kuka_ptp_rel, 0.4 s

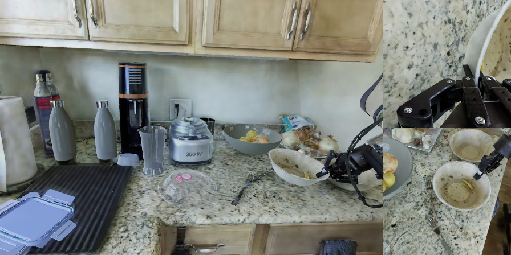R joints 31 19 -41 -147 113 136 -60, 488 -20 81, 54 43 -72, 56 46 69, 9. Camera 91 653 451, 87 -37 -32, -38 -92 4

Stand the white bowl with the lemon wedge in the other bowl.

PTP_REL {A1 -0.23, A2 0.00, A3 0.26, A4 0.05, A5 -0.08, A6 0.12, A7 0.04}
GRIP(9.3)
